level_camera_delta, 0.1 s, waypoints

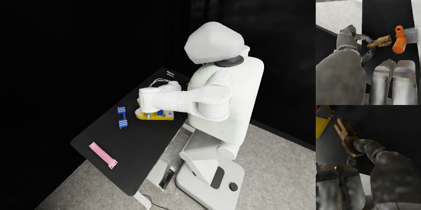R 249 909 819, -85 53 -6, -4 4 100, 3, tips -38 -90 190, -39 -101 192, -24 -79 96, -4 -83 91, 16 -88 80. L 179 836 783, 27 93 -25, -21 31 93, 92, tips -57 44 199, -58 153 198, -25 76 100, -5 79 94, 14 83 85. Camera 935, 0 74 67, 100 0 0

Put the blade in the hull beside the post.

R493502494496503501497t500500500i500501500r500500500l500500500 L500500500500501500503t500501500i500500500r500500500
